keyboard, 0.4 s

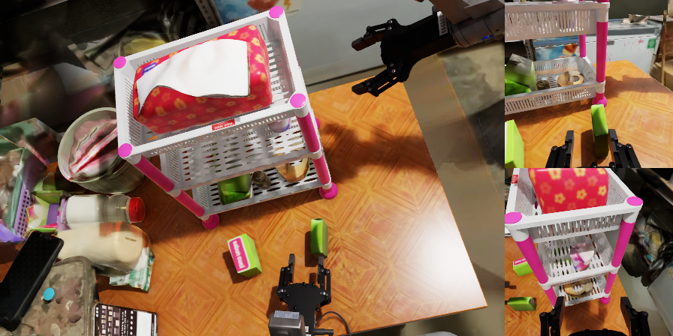R 5 607 408, -85 52 6, 8 1 100, 70. L -120 823 166, 9 17 98, 100 0 -9, 43. Camera 899, -24 89 39, 97 25 0

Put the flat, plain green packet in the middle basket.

L> d8 f7 s4 x1
